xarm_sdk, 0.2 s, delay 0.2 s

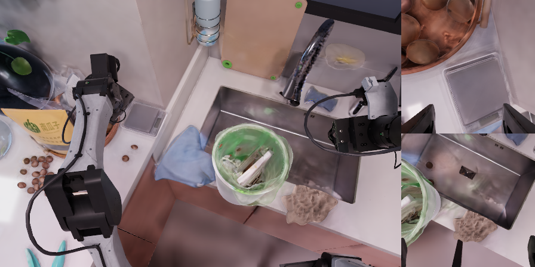R 283 -295 315, 45 -1 -89, 2 -100 2, 98. L 520 280 151, 42 14 -90, 73 -64 24, 54. Camera 54 56 842, 45 -3 -89, -10 -99 -2
right.set_servo_cartesian([283.4, -295.0, 315.4, 178.6, -27.0, 1.8])
right.set_gripper_position(850)
left.set_servo_cartesian([520.1, 280.3, 150.5, 165.2, -21.9, 54.3])
left.set_gripper_position(470)

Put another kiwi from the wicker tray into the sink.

right.set_servo_cartesian([283.3, -294.9, 315.5, 178.6, -27.0, 1.8])
left.set_servo_cartesian([512.6, 312.2, 121.1, 172.0, -18.2, 63.2])
left.set_gripper_position(480)
